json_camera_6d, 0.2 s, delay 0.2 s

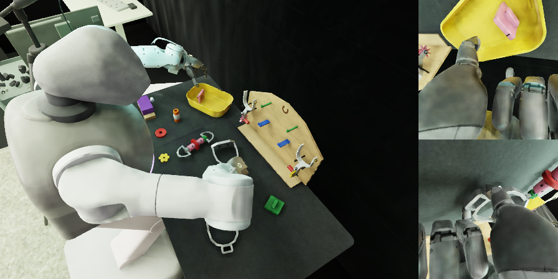R 94 125 1067, -10 25 96, -97 20 -16, 40, tips -52 -72 200, -50 -123 201, -27 -79 96, -7 -82 91, 12 -87 82. L -52 -310 1273, 18 69 70, 42 -70 58, 72, tips -60 54 197, -60 140 198, -26 79 97, -7 82 92, 11 86 82. Camera 926, 0 -63 -78
{"right": {"position": [0.094, 0.125, 1.067], "rotation": [0.232, 0.946, -0.226, -0.967, 0.199, -0.156], "gripper": 0.040, "thumb": [-0.052, -0.072, 0.200], "index": [-0.050, -0.123, 0.201], "middle": [-0.027, -0.079, 0.096], "ring": [-0.007, -0.082, 0.091], "little": [0.012, -0.087, 0.082]}, "left": {"position": [-0.052, -0.310, 1.273], "rotation": [-0.890, -0.190, 0.414, 0.419, -0.698, 0.581], "gripper": 0.072, "thumb": [-0.060, 0.054, 0.197], "index": [-0.060, 0.140, 0.198], "middle": [-0.026, 0.079, 0.097], "ring": [-0.007, 0.082, 0.092], "little": [0.011, 0.086, 0.082]}}

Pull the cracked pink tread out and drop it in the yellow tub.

{"right": {"position": [0.095, 0.092, 1.028], "rotation": [0.232, 0.946, -0.225, -0.967, 0.201, -0.155], "gripper": 0.000, "thumb": [-0.052, -0.072, 0.200], "index": [-0.050, -0.123, 0.200], "middle": [-0.027, -0.079, 0.096], "ring": [-0.007, -0.082, 0.091], "little": [0.012, -0.087, 0.082]}, "left": {"position": [-0.052, -0.310, 1.273], "rotation": [-0.890, -0.191, 0.414, 0.420, -0.696, 0.582], "gripper": 0.075, "thumb": [-0.060, 0.054, 0.197], "index": [-0.060, 0.139, 0.198], "middle": [-0.026, 0.079, 0.097], "ring": [-0.007, 0.082, 0.092], "little": [0.011, 0.086, 0.082]}}
